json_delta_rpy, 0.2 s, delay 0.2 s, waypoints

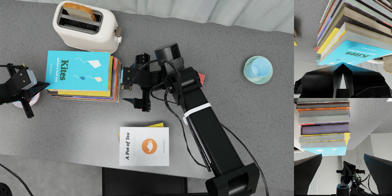R 422 38 237, -2 78 -63, -100 4 8, 83. L 424 291 238, 30 -70 -65, 90 42 -4, 0. Camera 310 -9 961, 10 -2 -99, -1 -100 2

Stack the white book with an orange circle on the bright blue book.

{"right": {"position": {"x": -45.7, "y": -40.5, "z": -30.1}, "rotation": {"roll": -0.2, "pitch": -2.5, "yaw": -0.3}}, "left": {"position": {"x": -44.8, "y": -43.3, "z": -29.7}, "rotation": {"roll": 1.0, "pitch": -1.0, "yaw": -4.0}}}
